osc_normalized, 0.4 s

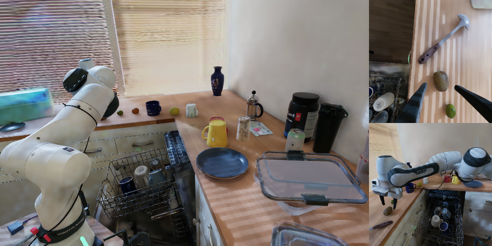R 574 595 77, 17 19 -97, 67 69 25, 74. Camera -174 -577 517, 76 50 -40, 53 -84 -4

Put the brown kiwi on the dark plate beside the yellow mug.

[0.022, 0.025, -0.066, 0.004, 0.002, -0.001, -0.90]
